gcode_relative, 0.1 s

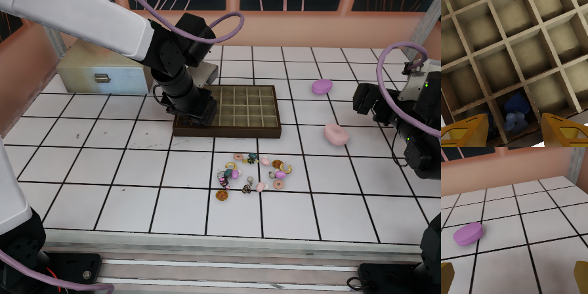R 362 -337 101, 97 -11 -22, -13 -98 -11, 93. L 348 78 50, 43 -17 -89, -38 -93 -1, 36. Camera -151 4 468, 69 3 -72, 3 -100 -1

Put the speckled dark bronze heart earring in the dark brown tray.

T2 G91 G1 X-8.1 Y-5.6 Z2.1 A0.9 B1.1 C-1.8 S35.0
